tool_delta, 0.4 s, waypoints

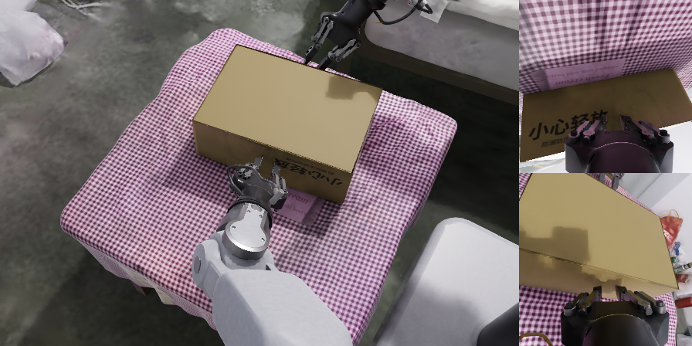R 93 793 704, -59 71 -38, -80 -52 29, 22. L 15 791 496, 16 50 85, -92 -23 31, 22. Camera 869, 0 86 51, 100 0 0

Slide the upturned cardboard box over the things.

R514499508502503497501 L501493499501500500501
